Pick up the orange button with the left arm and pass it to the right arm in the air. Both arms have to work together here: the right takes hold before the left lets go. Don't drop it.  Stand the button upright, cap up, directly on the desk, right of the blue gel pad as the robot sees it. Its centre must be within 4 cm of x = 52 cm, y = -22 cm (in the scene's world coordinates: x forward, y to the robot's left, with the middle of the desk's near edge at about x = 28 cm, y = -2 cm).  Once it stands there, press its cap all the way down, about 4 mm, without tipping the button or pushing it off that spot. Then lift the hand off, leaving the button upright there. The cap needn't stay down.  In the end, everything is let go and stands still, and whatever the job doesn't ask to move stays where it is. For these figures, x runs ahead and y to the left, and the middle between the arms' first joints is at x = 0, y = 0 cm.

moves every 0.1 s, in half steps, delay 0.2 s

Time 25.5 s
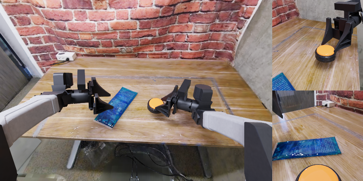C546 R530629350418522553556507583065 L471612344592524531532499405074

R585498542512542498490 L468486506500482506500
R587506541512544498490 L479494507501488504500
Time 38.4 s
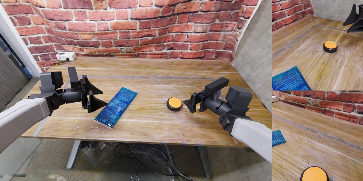C546 R566620351457529586588494546075 L464609344586527543544501410074

R502504499
R499504498
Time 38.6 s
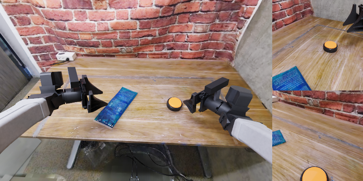C546 R566620351457529586588494546075 L464609344586527543544501410074

R499504498
R499506498
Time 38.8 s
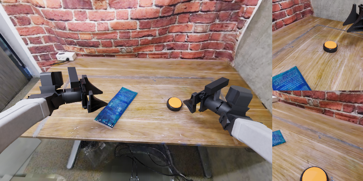C546 R566620351457529586588494546075 L464609344586527543544501410074

R499506498
R499506498
R499506498
R499506498
R499504498
done
